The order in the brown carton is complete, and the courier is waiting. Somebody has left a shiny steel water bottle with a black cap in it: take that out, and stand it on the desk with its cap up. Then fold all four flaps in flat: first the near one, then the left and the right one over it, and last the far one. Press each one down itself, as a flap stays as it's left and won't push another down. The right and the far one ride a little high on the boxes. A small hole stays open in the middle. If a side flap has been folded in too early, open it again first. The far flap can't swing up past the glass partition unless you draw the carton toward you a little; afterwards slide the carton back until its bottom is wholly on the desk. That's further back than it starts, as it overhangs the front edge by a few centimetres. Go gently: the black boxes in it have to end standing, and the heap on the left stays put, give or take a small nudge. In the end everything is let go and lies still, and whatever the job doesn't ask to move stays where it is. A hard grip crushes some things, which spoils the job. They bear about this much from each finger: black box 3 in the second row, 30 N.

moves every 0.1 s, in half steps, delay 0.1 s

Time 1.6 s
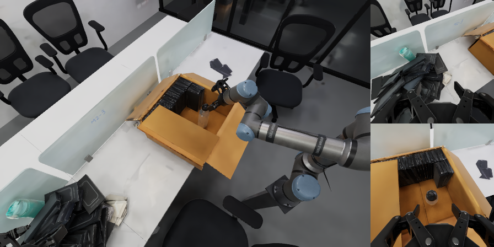C559 R538707408466587536574500568087 L385673249476588542587500550087

R483510501
R492504501
R494502500
hold
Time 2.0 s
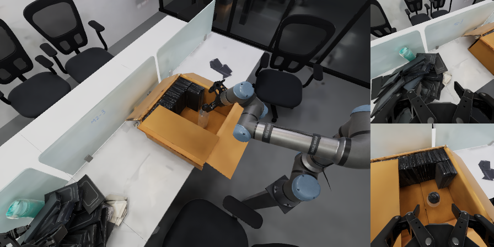C559 R536709409466587536573500568087 L385673249476588542587500550087

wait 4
R497508503
R493518508
R491526511
R488534514
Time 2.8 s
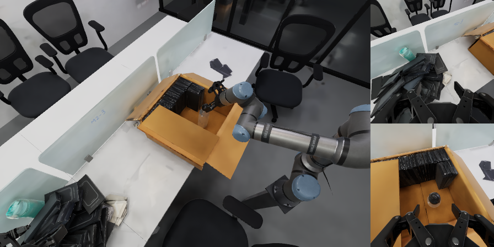C559 R535710409466587536573500569087 L385673249476588542587500550087

R487538515
R488542516
R488542516
R488542516
